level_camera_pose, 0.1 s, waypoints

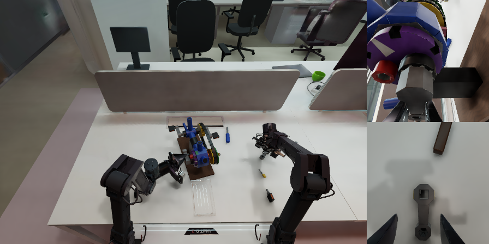R 463 831 549, 32 88 36, 72 2 -69, 49. L 15 765 467, 84 4 54, -2 100 -5, 17. Camera 890, 0 74 67, 100 0 0
R616708387532588536572502431049 L504691367584504554498600495017

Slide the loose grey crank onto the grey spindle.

R618709388535587536571501430049 L504691366585502552499600497000
